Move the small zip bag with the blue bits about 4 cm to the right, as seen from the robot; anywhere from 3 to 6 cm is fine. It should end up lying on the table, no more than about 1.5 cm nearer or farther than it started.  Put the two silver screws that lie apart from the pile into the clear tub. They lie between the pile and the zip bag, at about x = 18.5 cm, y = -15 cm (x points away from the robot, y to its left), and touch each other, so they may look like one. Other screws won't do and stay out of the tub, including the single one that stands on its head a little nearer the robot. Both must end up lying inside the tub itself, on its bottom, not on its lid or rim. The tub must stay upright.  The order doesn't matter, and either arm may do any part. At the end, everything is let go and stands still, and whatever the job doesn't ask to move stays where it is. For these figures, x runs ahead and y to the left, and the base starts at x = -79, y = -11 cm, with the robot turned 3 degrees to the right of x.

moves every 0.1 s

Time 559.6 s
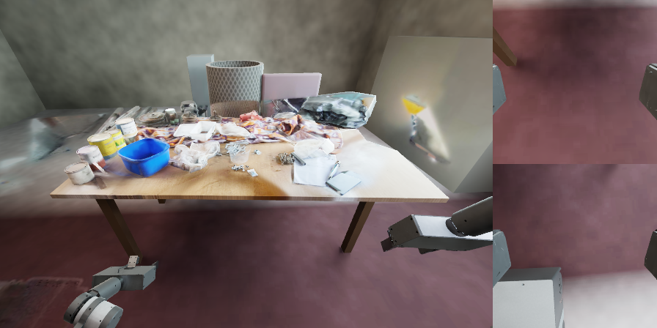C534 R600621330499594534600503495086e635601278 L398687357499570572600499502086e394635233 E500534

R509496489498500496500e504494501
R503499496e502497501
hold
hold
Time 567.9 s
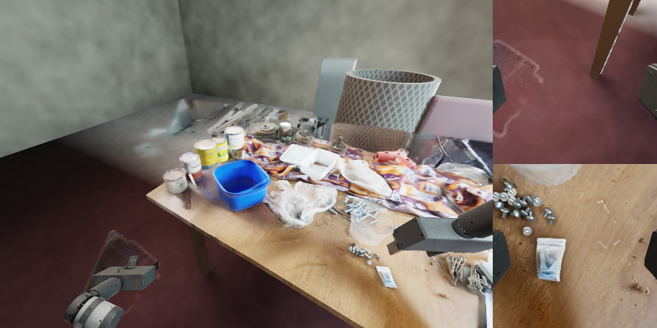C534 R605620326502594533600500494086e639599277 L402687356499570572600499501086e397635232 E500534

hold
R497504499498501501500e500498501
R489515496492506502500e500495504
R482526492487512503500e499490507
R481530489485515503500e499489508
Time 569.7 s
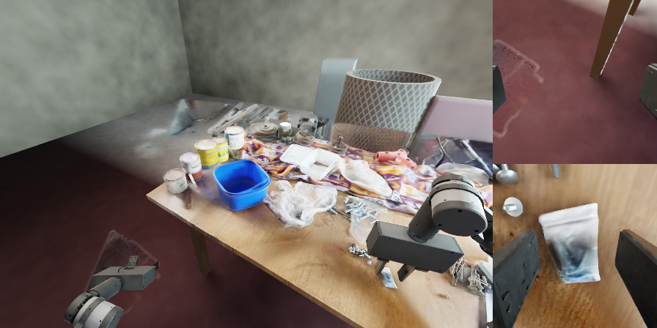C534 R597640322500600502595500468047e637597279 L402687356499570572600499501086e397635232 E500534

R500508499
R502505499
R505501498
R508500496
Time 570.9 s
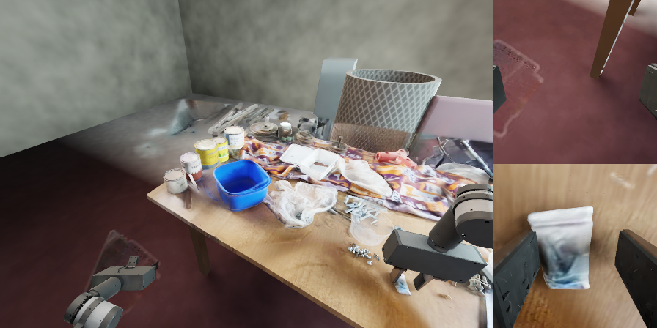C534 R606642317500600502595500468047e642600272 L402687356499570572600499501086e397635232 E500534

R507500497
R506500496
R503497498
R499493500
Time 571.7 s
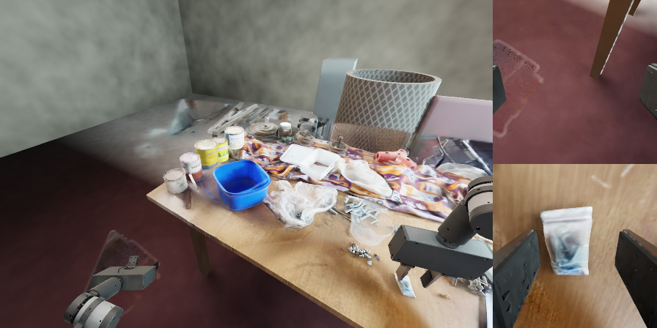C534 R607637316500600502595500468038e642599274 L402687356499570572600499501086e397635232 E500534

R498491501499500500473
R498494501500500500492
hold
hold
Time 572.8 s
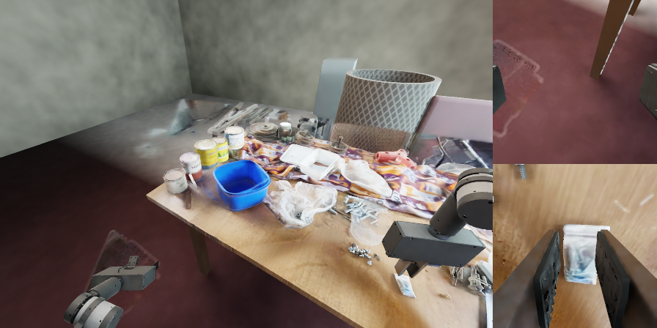C534 R604636321499600502599501486021e639597278 L402687356499570572600499501086e397635232 E500534

R489503519501481501500e492497509
R489503520502480500500e491496510
R490502521502481500500e492496509
R492502519502482500500e492496509
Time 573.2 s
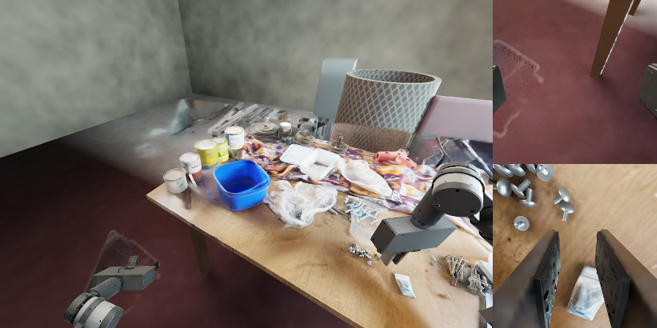C534 R600637330498600504599502516021e636596281 L402687356499570572600499501086e397635232 E500534

R493502516502485499500e493497507
R494501512501489499500e495497506
R496500507501493500500e497498503
R499500503e499500500
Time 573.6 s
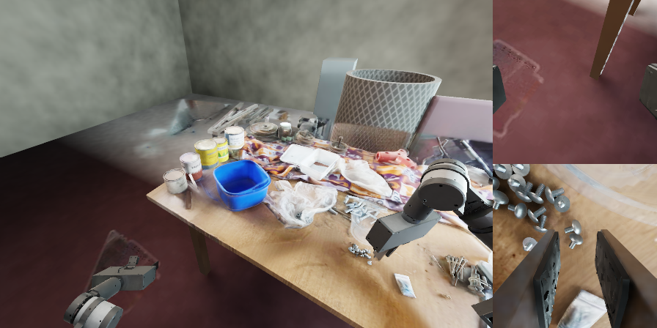C534 R598638334498600505595500530021e634595283 L402687356499570572600499501086e397635232 E500534

hold
hold
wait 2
R499504501
R498507502
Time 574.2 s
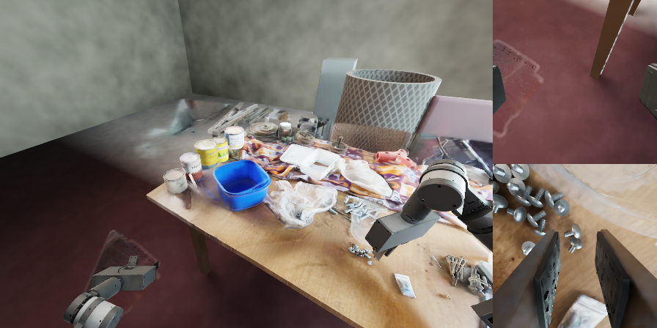C534 R598638335498600506595501530021e634595283 L402687356499570572600499501086e397635232 E500534

R499508502
R500508501
R500507500
R500506499
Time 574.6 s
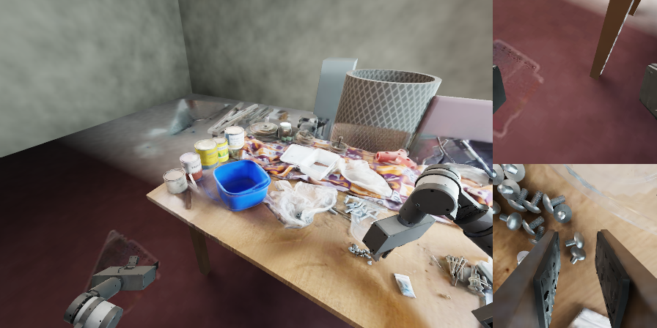C534 R597642335497600506595501530021e634596282 L402687356499570572600499501086e397635232 E500534

R500504500
R500503500
R500502500500500500486
R500500500500500500486
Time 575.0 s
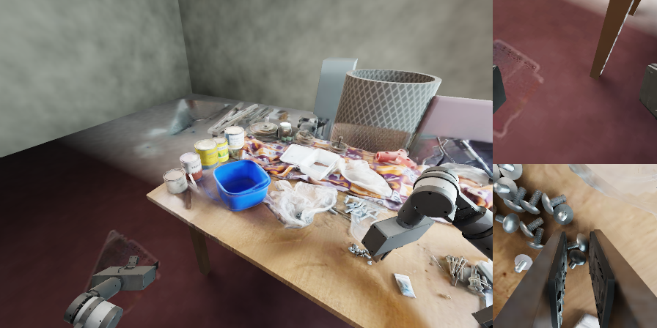C534 R597643335497600506595501530012e634597282 L402687356499570572600499501086e397635232 E500534

R500500500500500500495
R500500500500500500495
R500500500500500500495
R500494500
R500488500
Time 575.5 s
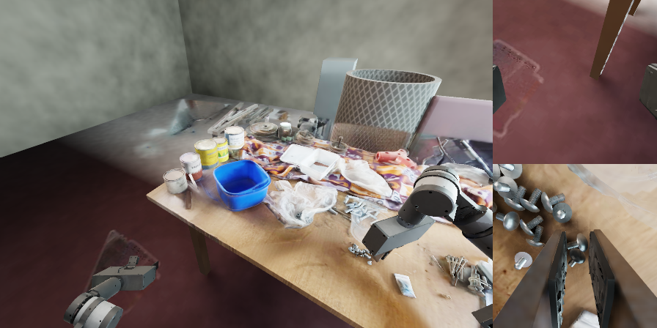C534 R598642335498600505595500531012e634596282 L402687356499570572600499501086e397635232 E500534

R500489500501501500490
R500488500502502500490
R500487501503503501490
R500486501504504501490
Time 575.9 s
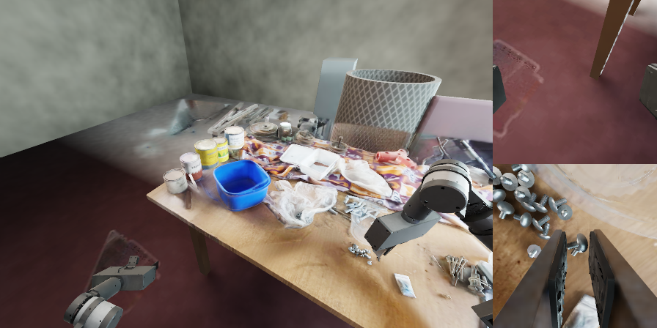C534 R597636335497600509596500527012e634595283 L402687356499570572600499501086e397635232 E500534

R500486500504503501490
R500487501504503501490
R500492501502502500490
R500491501502502500490e494503503
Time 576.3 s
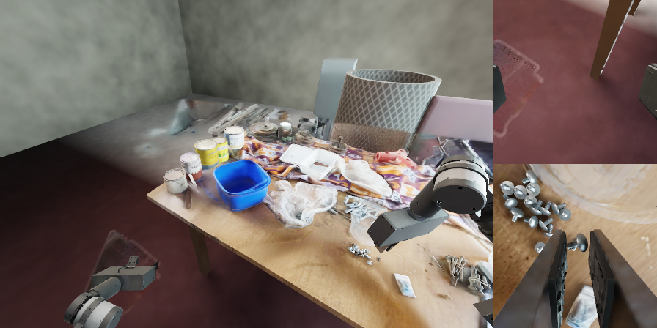C534 R598631336497599514597500523012e634594283 L402687356499570572600499501086e397635232 E500534

R500487502503503501490e493503503
R499487503503503501490
R500487503502502501490
R500486503503502501490
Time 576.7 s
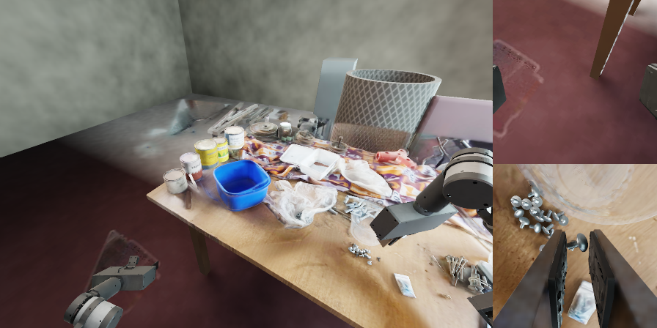C534 R598625337496598518598500519012e633594285 L402687356499570572600499501086e397635232 E500534

R500486503503503501490
R500490502e492502504
R500496501e492504503
hold
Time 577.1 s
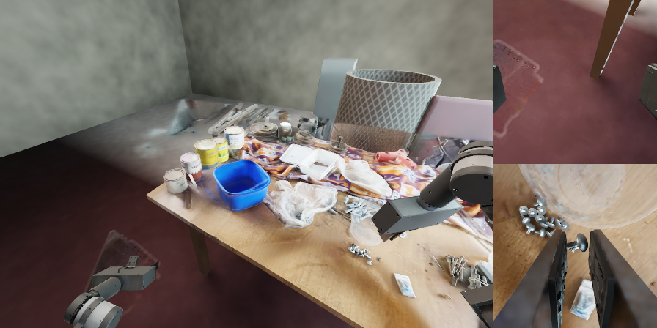C534 R598622338496598521598500517012e631594286 L402687356499570572600499501086e397635232 E500534

hold
hold
R500499506501502500490
R501499512
R501500513500502500490
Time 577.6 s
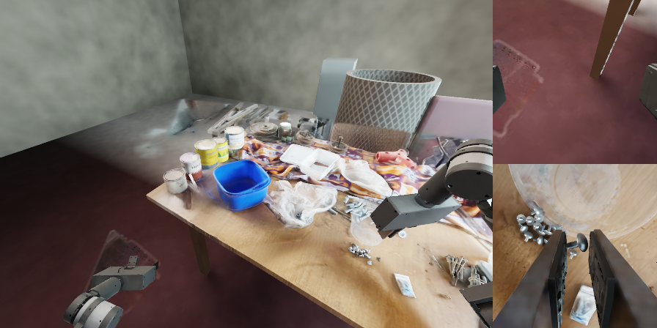C534 R598622341496598521599501515012e630593287 L402687356499570572600499501086e397635232 E500534

R501500513500503500490
R500499510e491500505
R500502509500501500490e490502504
R500506511499502500490
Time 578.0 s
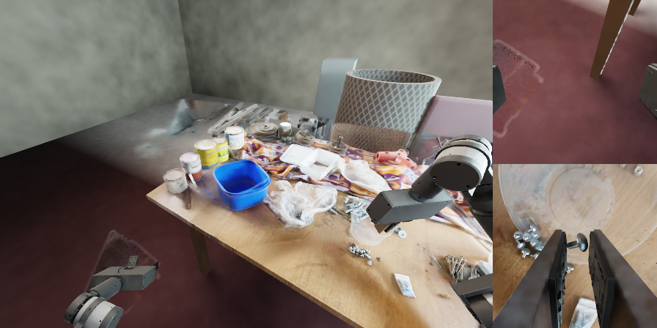C534 R598623345497598521599500512012e628593289 L402687356499570572600499501086e397635232 E500534

R501507512500502500490
R501506512500502500490
R501507512500502500490
R500505508
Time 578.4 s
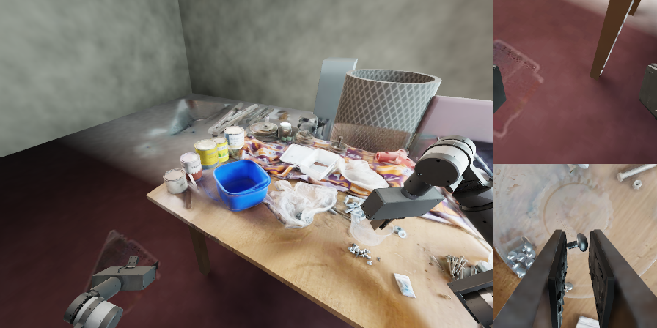C534 R599625350498598521600500509012e627593289 L402687356499570572600499501086e397635232 E500534

R500508503500502500490
R500512501
R500514501500502500490
R500514501500503500490e495510496
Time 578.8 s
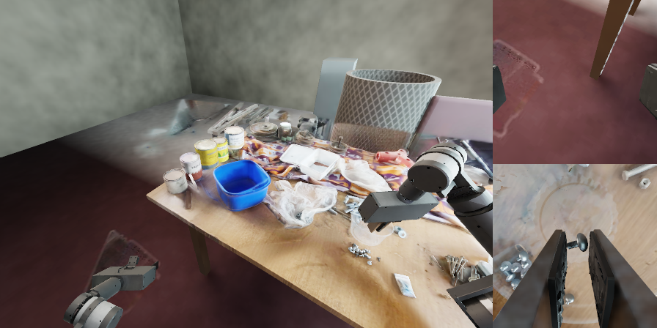C534 R599630351498598521600500506012e626595288 L402687356499570572600499501086e397635232 E500534

R500513500e495510497
R499514500499502500490
R500514500
R500513500500502500490
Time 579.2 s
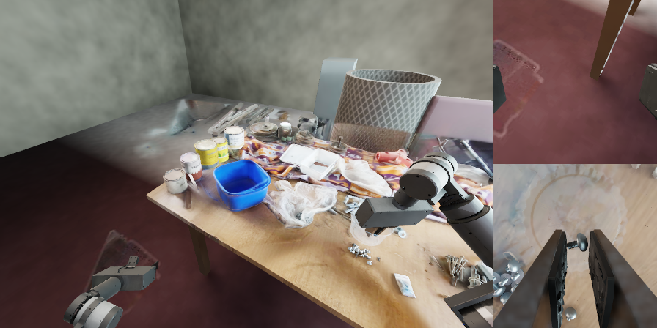C534 R599636351499598520600500504012e625599286 L402687356499570572600499501086e397635232 E500534

R500510500
R500509500
R500510500
R500506500500500500514
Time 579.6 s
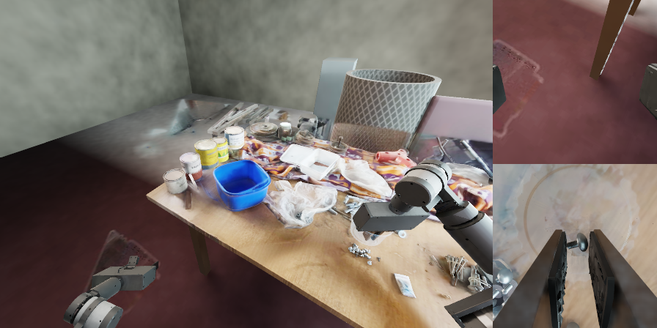C534 R598640351499598520600501503017e625601285 L402687356499570572600499501086e397635232 E500534

R500502500500500500508
hold
hold
hold
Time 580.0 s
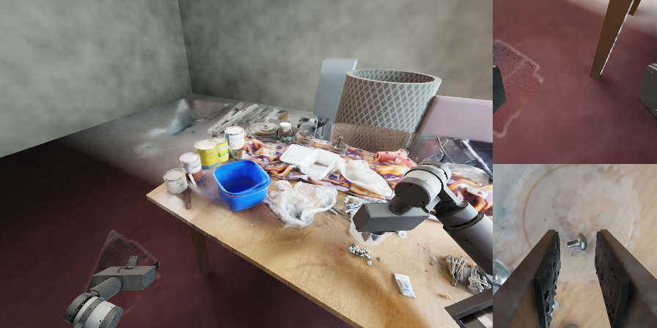C534 R598640351499598520600501503020e625601285 L402687356499570572600499501086e397635232 E500534

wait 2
R500494500
R500488500
R500486500
R500488500
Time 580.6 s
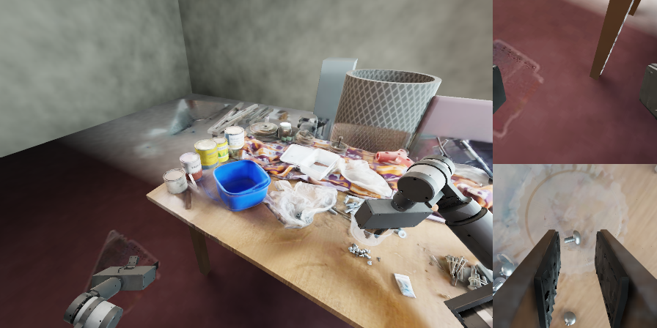C534 R599637351500598520600500503020e625599286 L402687356499570572600499501086e397635232 E500534

R500488500
R500486500499499500500
R500486500499498500500
R500486500499498500500
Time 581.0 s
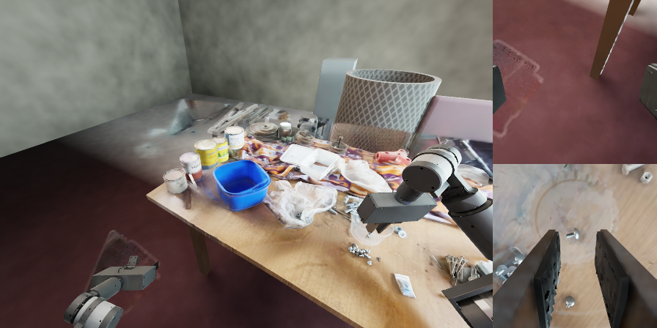C534 R599631351499598519600500504020e624595289 L402687356499570572600499501086e397635232 E500534

R500486500
R499490500500499500500
R499492496499497500500
R500491491498496500500
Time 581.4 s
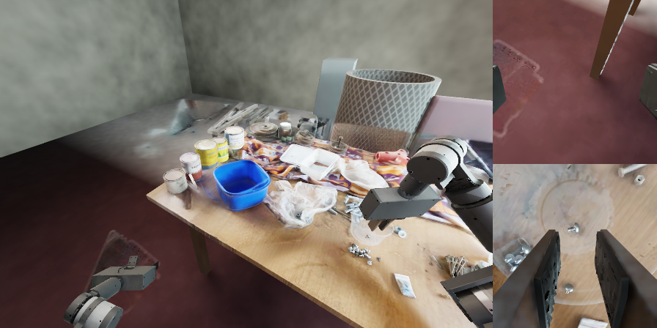C534 R599626350499598517600500508020e624593290 L402687356499570572600499501086e397635232 E500534

R500490490499497500500
R500491490499497499500
R500491490498497499500
R500492491498497500500
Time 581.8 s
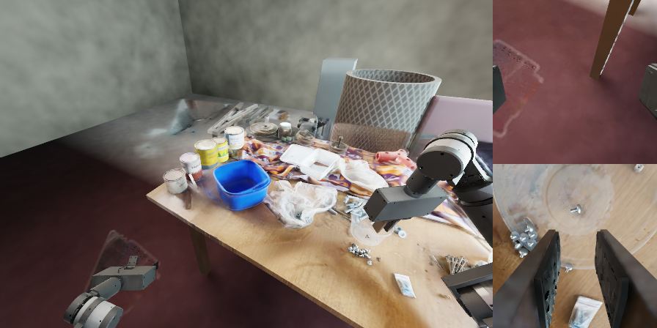C534 R599622345499599515599499513020e624592291 L402687356499570572600499501086e397635232 E500534

R500497489
R499500487499498500500
R499502486498497500500
R500502486498497500500
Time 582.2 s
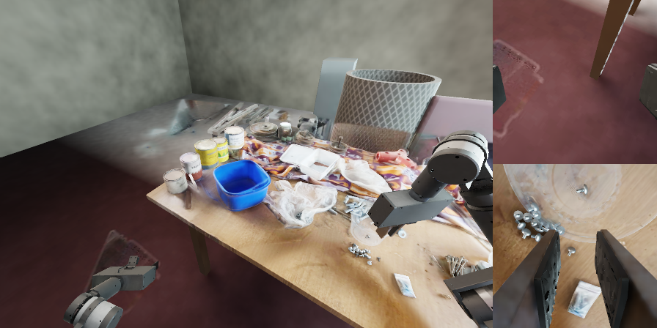C534 R598622340498599513599500517020e625593290 L402687356499570572600499501086e397635232 E500534

R500501487499497500500
R500501487499498500500
R500502487499498499500
R500507492499497499500
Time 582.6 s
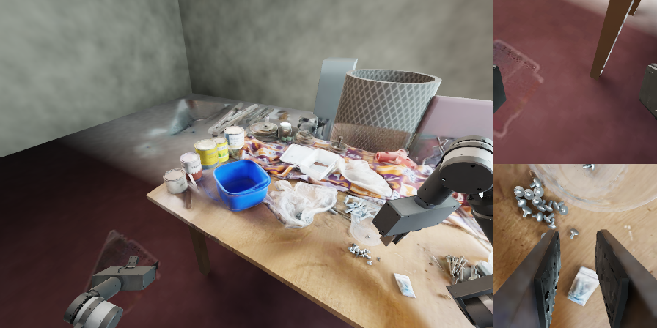C534 R598623335498599512598499521020e626595288 L402687356499570572600499501086e397635232 E500534

R500511497498497500500e509501495
R500512498498498500500e510499495
R501511498499498500500
R500510498499498500500
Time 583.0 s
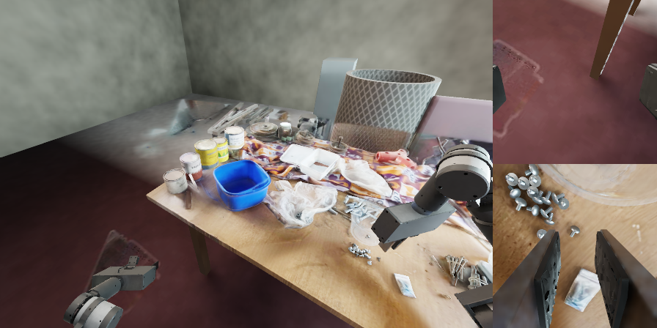C534 R598628334498600509597500524020e629596286 L402687356499570572600499501086e397635232 E500534

R500508498499498500500
R500507499499498500500
R500507499
R500505499499499500500
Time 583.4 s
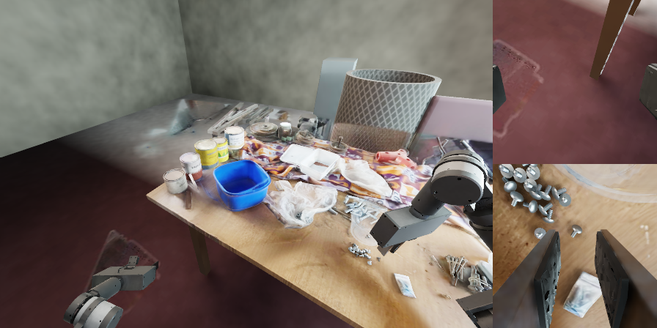C534 R598631333497600508596500527020e629597285 L402687356499570572600499501086e397635232 E500534

R500504500
R500505500
R500505500500499500500e505498498
R500504500e505497499
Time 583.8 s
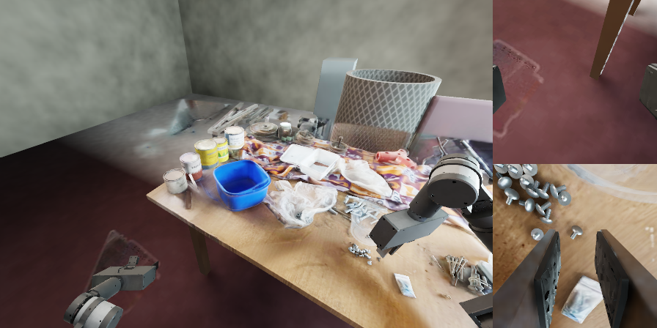C534 R598633333497600507596501528020e630597284 L402687356499570572600499501086e397635232 E500534

R500504500
R500504500
R500503500499499499500
R500503500
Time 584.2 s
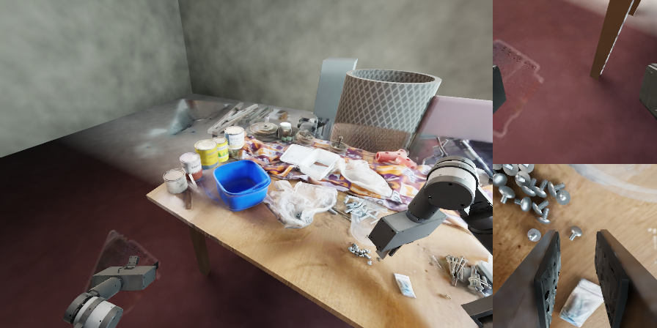C534 R598635333498600507596500529020e631598284 L402687356499570572600499501086e397635232 E500534

R500503500
R500503500
R500503500
R500503500
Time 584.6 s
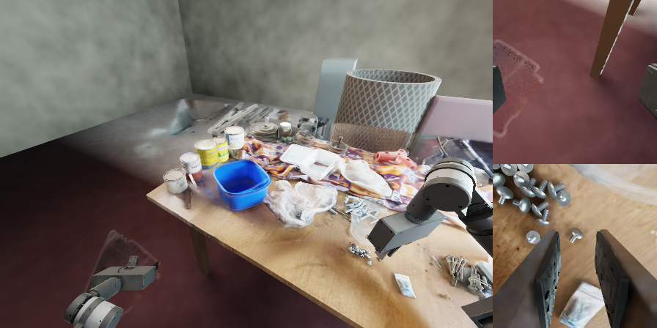C534 R598636333498600507596500529020e631598283 L402687356499570572600499501086e397635232 E500534

R500503500
R499503500500499500500
R500503500
R500503500e505497499
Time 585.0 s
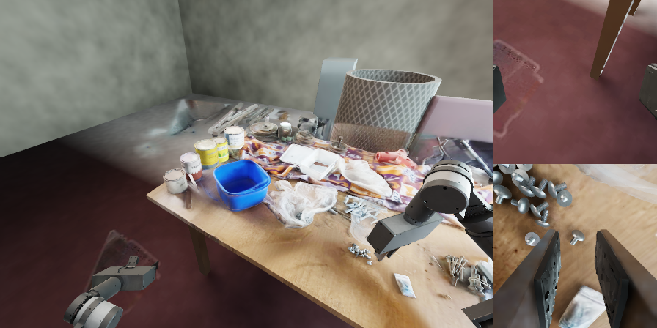C534 R598637333498600506595500530020e631598283 L402687356499570572600499501086e397635232 E500534

Re505496500
hold
hold
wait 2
R500503501499499501500
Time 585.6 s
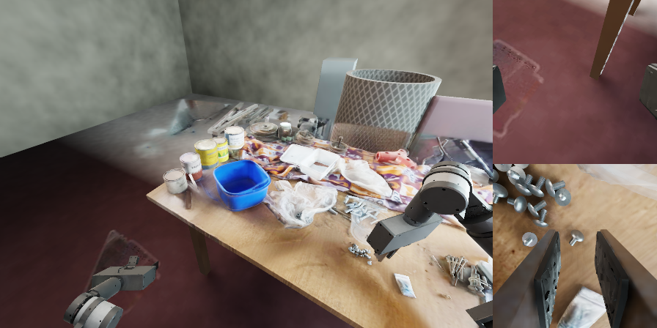C534 R598638333498600506595500530020e632598282 L402687356499570572600499501086e397635232 E500534

R501507501
R501508500
R500508500
R500507500
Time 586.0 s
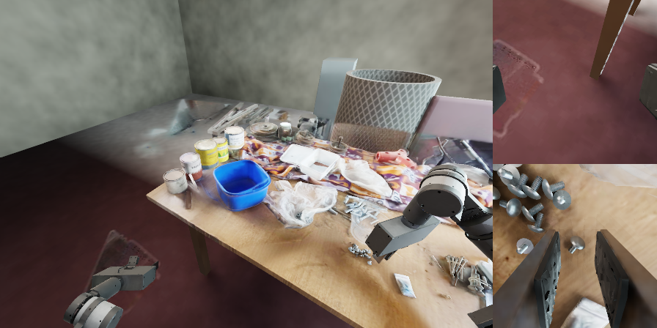C534 R598641333497600506595501531020e633599282 L402687356499570572600499501086e397635232 E500534

R500506500
R500504500
R500503500e504496500
R500501500499500500487e504495501
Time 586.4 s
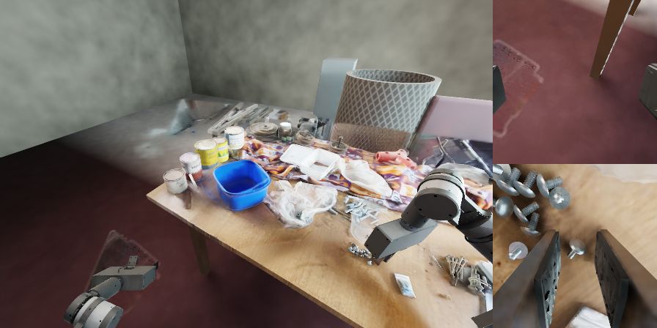C534 R598643333497600505595501531015e633599281 L402687356499570572600499501086e397635232 E500534

R500500500499500500487
hold
hold
hold
R501495500
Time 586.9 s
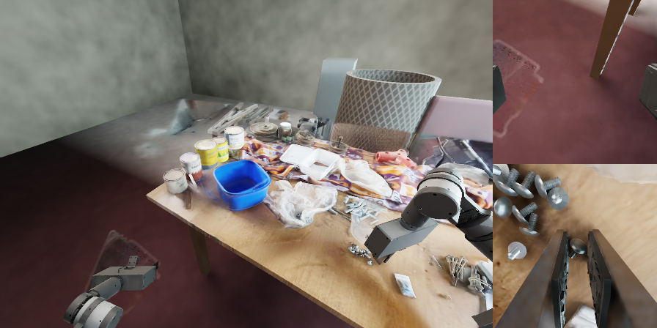C534 R599643333497600505595501531011e634598281 L402687356499570572600499501086e397635232 E500534

R500489500
R500487501502501500500
R500486501504503501500
R500486500504504501500
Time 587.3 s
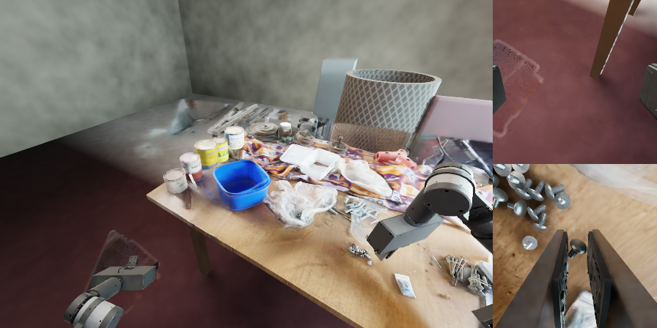C534 R598637333497600508596501528011e634597282 L402687356499570572600499501086e397635232 E500534

R500491500
R500492501502501500500
R500488502503502501500
R500486502503503501500
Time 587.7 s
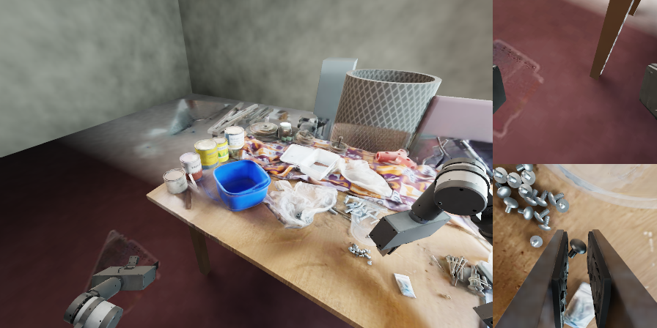C534 R598633334496599512597500525011e634596282 L402687356499570572600499501086e397635232 E500534

R500486502503503501500
R500488502502502501500
R500489504502502500500
R500488505503503500500e493501505
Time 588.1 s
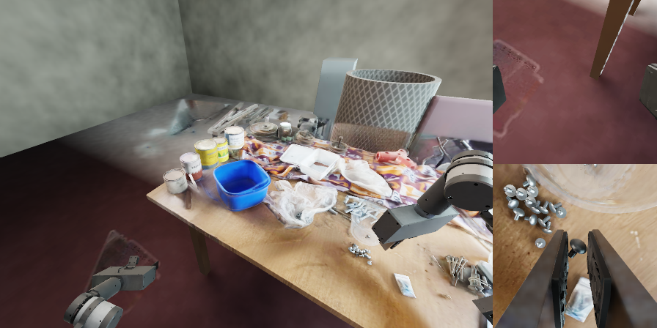C534 R599627335496599516598500521011e634594284 L402687356499570572600499501086e397635232 E500534

R500487505503503501500e492502505
R499487505503502501500
R500488505503502501500
R500493503
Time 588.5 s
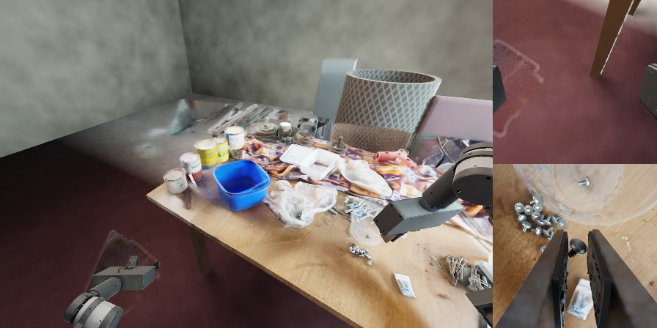C534 R599622337496598520598501518011e632594285 L402687356499570572600499501086e397635232 E500534

hold
hold
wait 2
R500500506500501500500
R500500512500502500500
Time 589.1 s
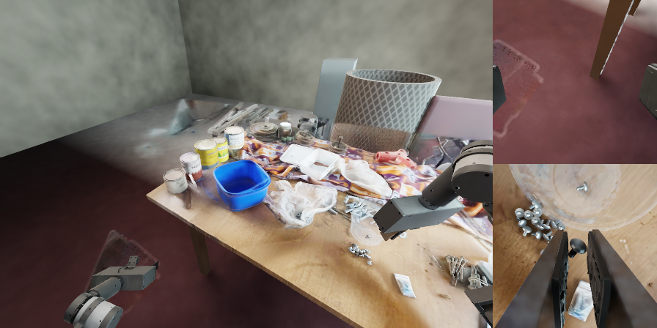C534 R599622339496598520599501516010e632593286 L402687356499570572600499501086e397635232 E500534

R500500514500502500500
R499500514500502500500
R499500512500502500500e488500507
R500500512500502500500e488501506
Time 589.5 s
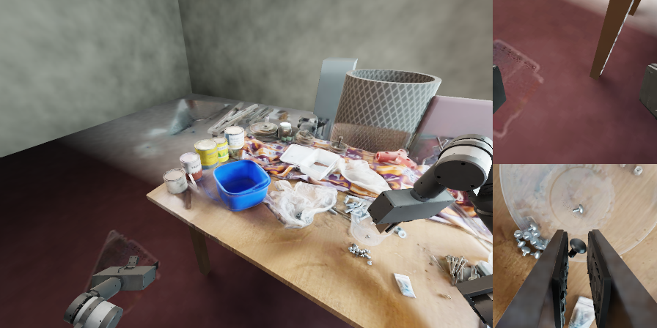C534 R599622345497598521599501513010e629592288 L402687356499570572600499501086e397635232 E500534

R499501513
R499502514500501499500
R499502514500502499500
R499501513500502500500
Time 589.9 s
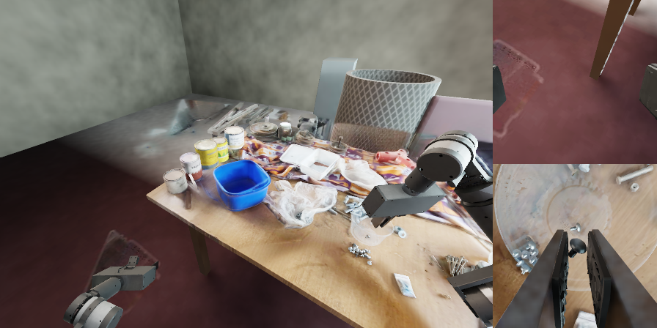C534 R598623351498598520600500510010e626590291 L402687356499570572600499501086e397635232 E500534

R499501513
R500501509500501500500
R500506506
R500511506500502500500
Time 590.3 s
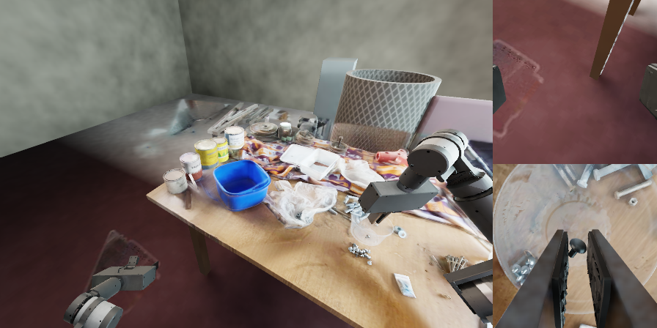C534 R598624355498598521600501508010e625590292 L402687356499570572600499501086e397635232 E500534

R500513505e493507499
R499513505499502500500e493508499
R499512505
R500512505500501500500
